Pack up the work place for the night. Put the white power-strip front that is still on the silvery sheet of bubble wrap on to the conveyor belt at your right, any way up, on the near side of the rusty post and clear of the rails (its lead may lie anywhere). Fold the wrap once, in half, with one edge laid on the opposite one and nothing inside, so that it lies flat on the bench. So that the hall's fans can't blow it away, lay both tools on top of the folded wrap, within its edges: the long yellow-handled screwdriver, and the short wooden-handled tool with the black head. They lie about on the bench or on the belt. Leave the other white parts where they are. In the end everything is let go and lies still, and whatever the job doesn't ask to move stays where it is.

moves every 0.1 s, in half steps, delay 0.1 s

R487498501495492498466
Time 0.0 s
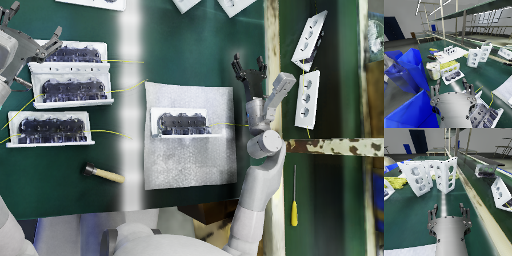C566 R631692314503528596600497498071e621686172 L494657309543523587590500456071e483688189

R473494503489486494466
R459484505485478491477
R447484503483474490494
R448482501482472488500
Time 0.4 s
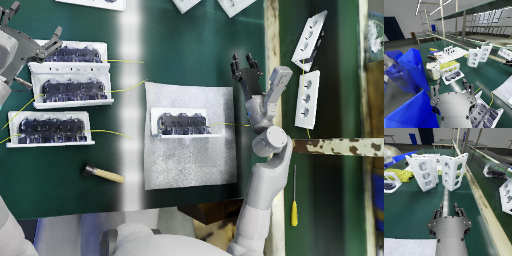C566 R623691314491540591599493513037e627684176 L494657309543523587590500456071e483688189

R445480499482472488500
R449480498483472486500
R448484496483472486500
R450484491485472485500
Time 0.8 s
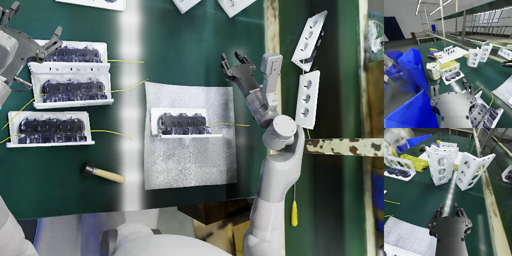C566 R611689313477554581593488535037e637679184 L494657309543523587590500456071e483688189

R451484488487470484500
R456486484487470484500
R460488482487470484500
R465490478487470486500
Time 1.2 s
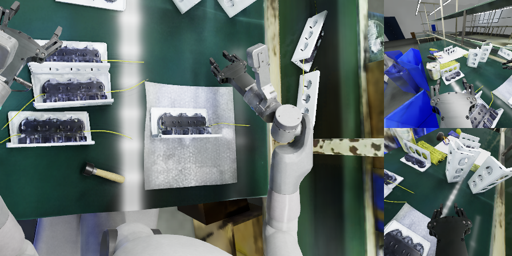C566 R600687308465567566579484559037e647670193 L494657309543523587590500456071e483688189

R468490477487470486500
R470492471487470484500
R471490467487470484500
R473488462487470486500
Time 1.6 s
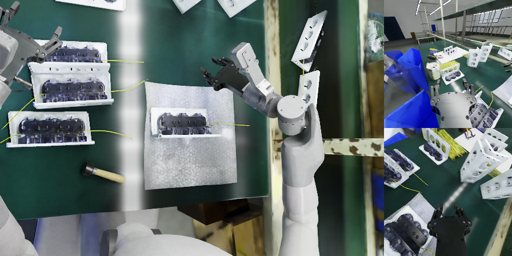C566 R593686301459576551565484575037e654661199 L494657309543523587590500456071e483688189

R476488460487470486500
R478488455487470484500
R479488450487472484500
R480488443487472484500
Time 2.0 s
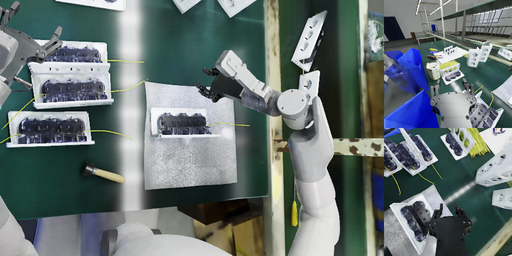C566 R588685291458584533545488588037e659650205 L494657309543523587590500456071e483688189

R480490437487470484500e522430525
R490492465493482490500e518444516
R497494467496484486500
R488498442493476483500
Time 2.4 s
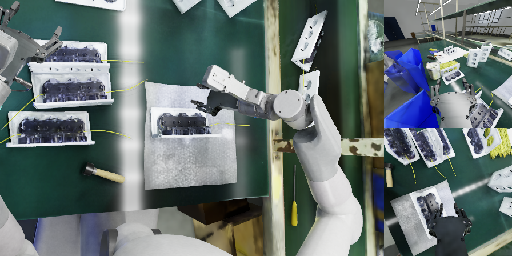C566 R585684280462590520529492595037e662639209 L494657309543523587590500456071e483688189

R489496455495482489500
R493496457494484492500e510454509
R492500447493480490500e510446509
R495498452496480486500
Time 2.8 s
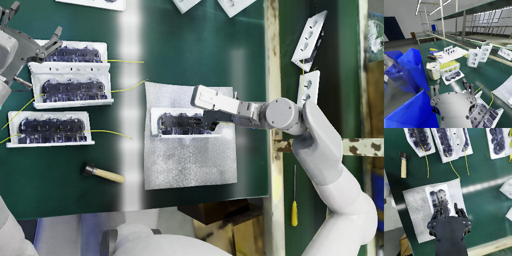C566 R582684269466594509514495599037e664633211 L494657309543523587590500456071e483688189

R495498474497490493500
R498498479498492496500
R499498472496490495500e505464502
R499498472498490494500e504458505
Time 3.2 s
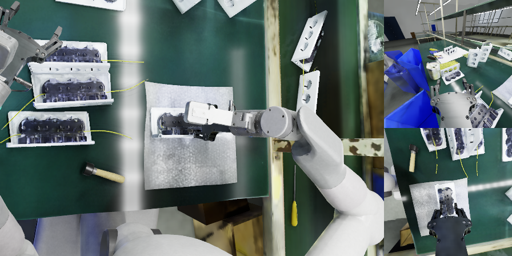C566 R581684262470595503506499600037e664627212 L494657309543523587590500456071e483688189

R502498484499492494500
R499500483498494496500
R498500486498494496500
R500500485498494496500e501466502
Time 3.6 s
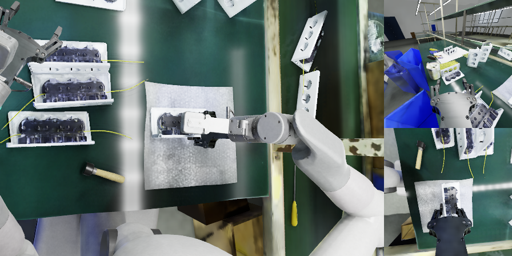C566 R581683259473596501501499600037e665622212 L494657309543523587590500456071e483688189

R498498486e503460501
R504496489500496496500
R501498493
hold
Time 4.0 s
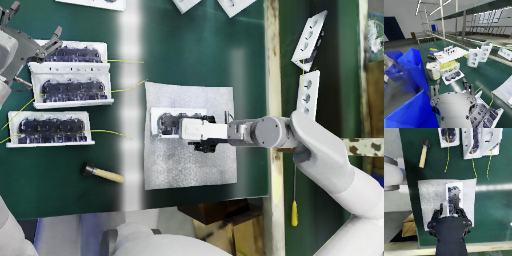C566 R581683256474597500499500600037e665617213 L494657309543523587590500456071e483688189

Re500488500
Re500488500
hold
hold
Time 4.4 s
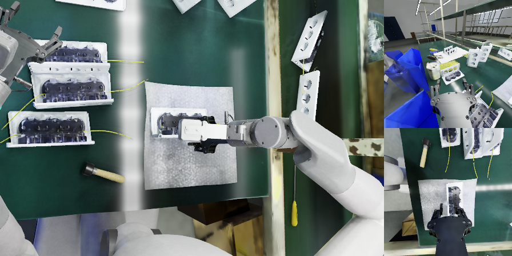C566 R581683256475597500498500600037e665616213 L494657309543523587590500456071e483688189

hold
hold
hold
hold
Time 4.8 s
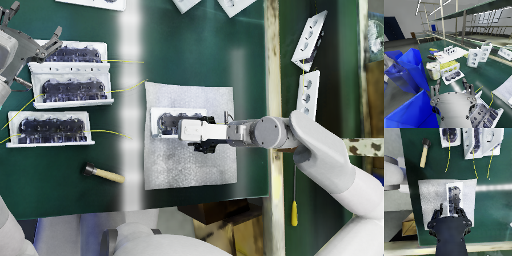C566 R581683256474597499498500600037e665616213 L494657309543523587590500456071e483688189

hold
R500520500
R499540498
R499550494
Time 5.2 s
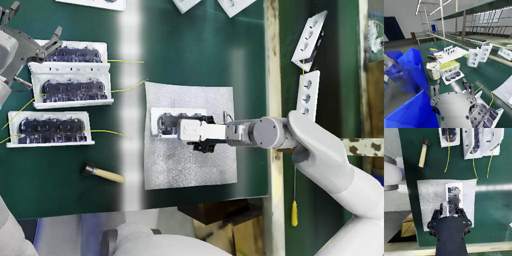C566 R581687256474597500498499600037e665617213 L494657309543523587590500456071e483688189

R499548494
R500536496e498502501
R501528497e499496503
R503512503500498500464
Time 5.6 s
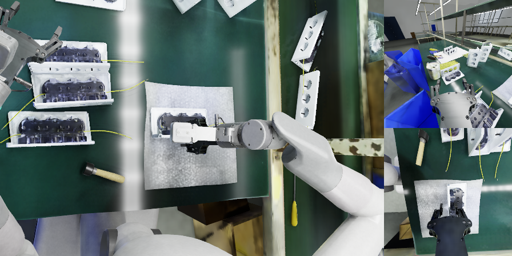C566 R581694256474597500498500600037e664620213 L494657309543523587590500456071e483688189

R502504499500500500464
R503500501500500500478
hold
hold
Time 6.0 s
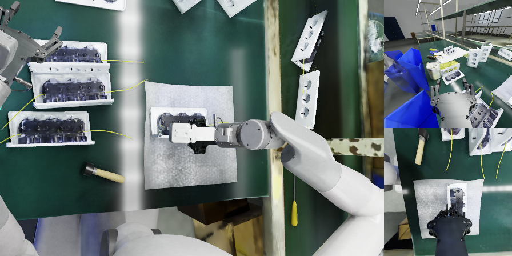C566 R580695255474597499497500600003e664619213 L494657309543523587590500456071e483688189

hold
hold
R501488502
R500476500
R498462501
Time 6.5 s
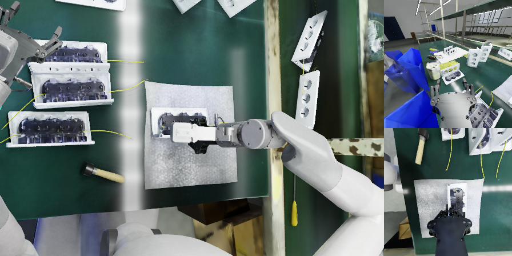C566 R581693255474597499497500600003e665618213 L494657309543523587590500456071e483688189

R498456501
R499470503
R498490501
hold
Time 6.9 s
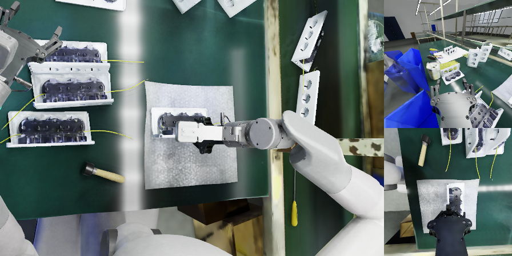C566 R581687256474597500497500600000e665616213 L494657309543523587590500456071e483688189

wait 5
R500500500500500500536
R500500500500500500536
R500500500500500500527
R500500500500500500508
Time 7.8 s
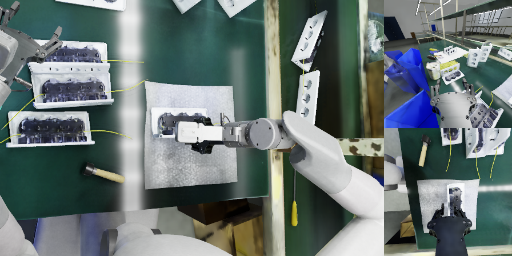C566 R581687256474597499497500600035e665616213 L494657309543523587590500456071e483688189

hold
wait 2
R500514500
R500524500
R502524499
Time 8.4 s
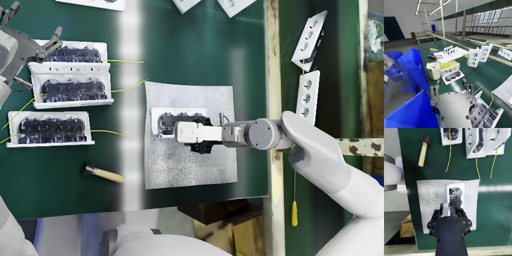C566 R581690256474596500497500600036e665617213 L494657309543523587590500456071e483688189

R503520501499502498500
R503518501
R503518501
R503518501
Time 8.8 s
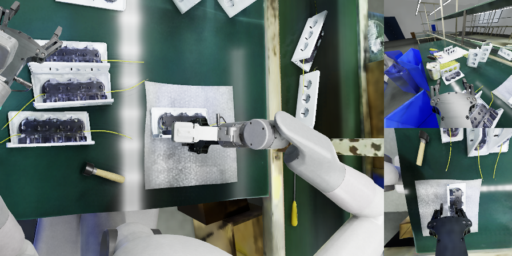C566 R581693256474597500498500600036e664618213 L494657309543523587590500456071e483688189

R503514501
R502514499e500492500
R503516501e500492500
R505508502
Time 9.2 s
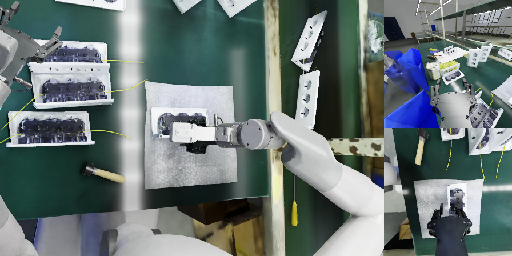C566 R581695255474597499498500600036e664618213 L494657309543523587590500456071e483688189

R503504501500502500465
R501502502500502500465
R503502501500500500478
hold
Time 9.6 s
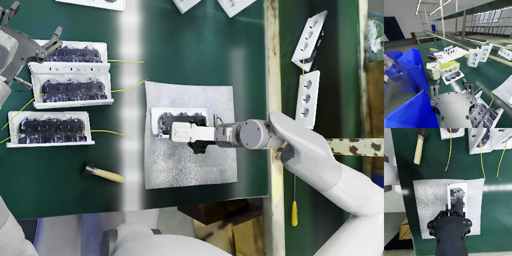C566 R581696255474597499498500600003e664618213 L494657309543523587590500456071e483688189

hold
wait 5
R501494502
R500488500
R498484501
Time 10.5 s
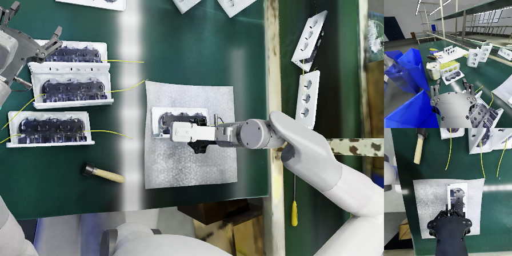C566 R582695256475597499499500600003e664618213 L494657309543523587590500456071e483688189

R496482500
R496486500
R496490500
R496494500
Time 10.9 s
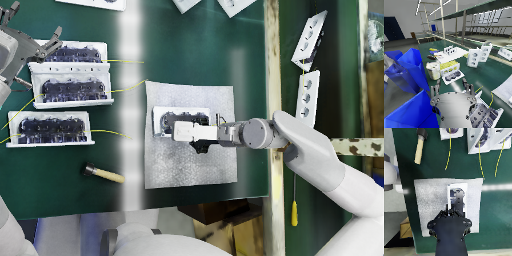C566 R582694256475597499499500600003e665617213 L494657309543523587590500456071e483688189

R495494498
R495494498
R496496500
R496498502
hold
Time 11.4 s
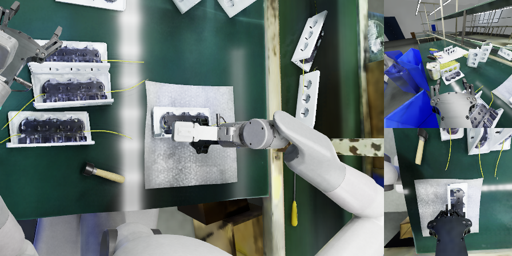C566 R581693256474597499498500600003e665616212 L494657309543523587590500456071e483688189

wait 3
R503480497499504503498
R508460494500508504498
R537464489501518506498
R558478482498528510498
R548490484499522507498
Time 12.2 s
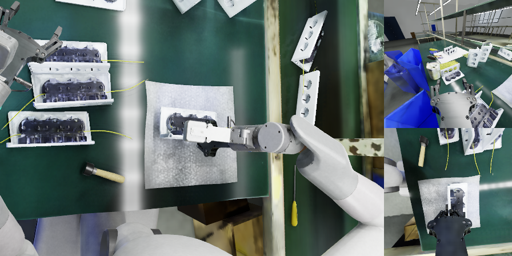C566 R587686253469595502511502599003e670616204 L494657309543523587590500456071e483688189

R548494484497520503498
R559494479495524504498
R565494483495524504498
R566496481496524502498
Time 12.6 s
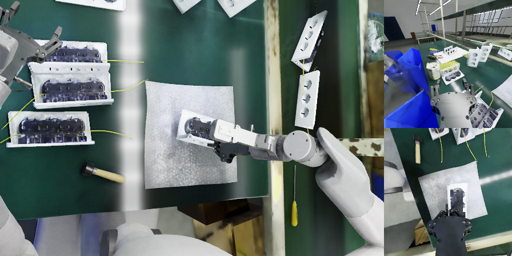C566 R599685250467594505526504596003e675616190 L494657309543523587590500456071e483688189

R567496478496524502498
R569496477494524501498
R539498485496514500498
R541498485497514499498
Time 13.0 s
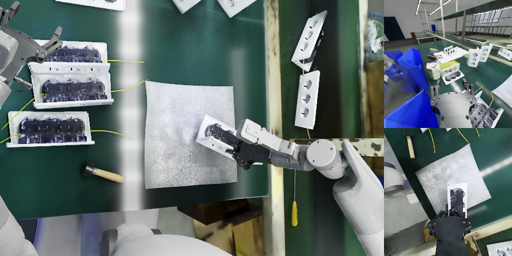C566 R610684246467594507540508591003e678615176 L494657309543523587590500456071e483688189

R557496476497518499498
R569496473495522498498
R542500482496514500498
R541500478497514499498
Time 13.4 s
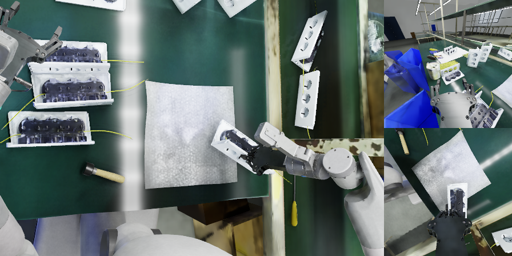C566 R622683242469595508552510585003e677614163 L494657309543523587590500456071e483688189

R553500466497516497498
R561498461495518498498
R537498475497510499498
R537498475499510498498
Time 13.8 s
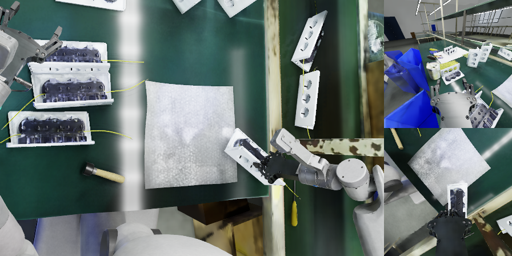C566 R631683236471595509560511580003e676614154 L494657309543523587590500456071e483688189

R549498462498512496498
R560500457497514497498
R536500472497510499498
R536502467499508498498e483476461
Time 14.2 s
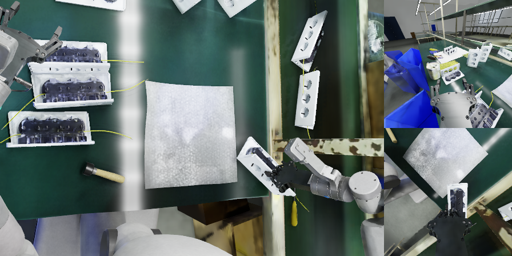C566 R641682230473596510566510574003e673612144 L494657309543523587590500456071e483688189

R544504455497506497498e476466449
R554508444494510496498
R534504464497506497498
R538504466497506499498
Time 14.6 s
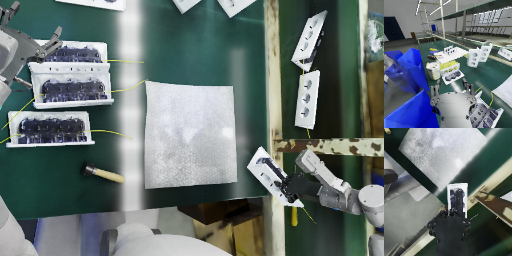C566 R649682221476596510569510571003e668608135 L494657309543523587590500456071e483688189

R548506460497506499498e476464469
R560508452497508497498e471454469
R540506466495506498498
R543506479498508501498
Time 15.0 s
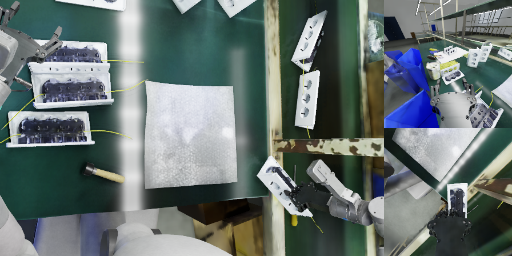C566 R658683214477597510572510569003e664603130 L494657309543523587590500456071e483688189

R558506482503508501498
R571510478503510501498e488472492
R543508484501506502498e492470501
R547508488502512499498
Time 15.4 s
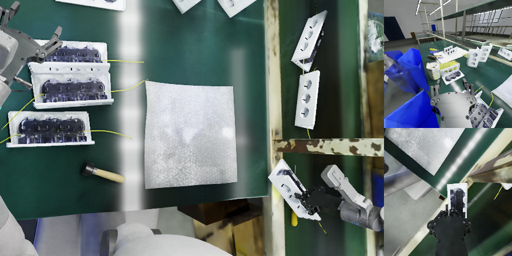C566 R669684212476596514575509566003e662600129 L494657309543523587590500456071e483688189

R561506496504518500498
R576508496506522499498
R548506499504512500498
R546504500502516499498e504488509
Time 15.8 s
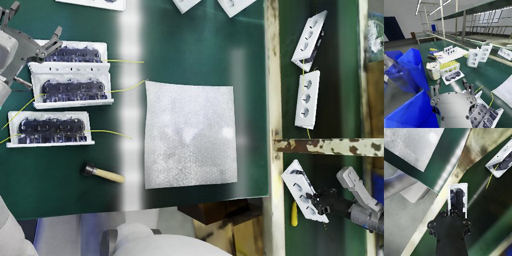C566 R681685212479596520582506557003e662599129 L494657309543523587590500456071e483688189

R558504503504524498498e505488511
R565506498501524497498
R561508506499526498498
R566510513498532496498
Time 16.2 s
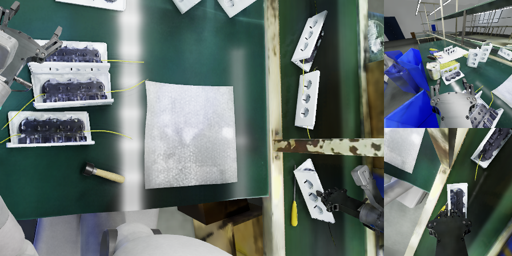C566 R693686213484595525591505542003e664598131 L494657309543523587590500456071e483688189

R545508509498522496498
R544506505497524497498
R560508507496534495498
R572506500498536494498
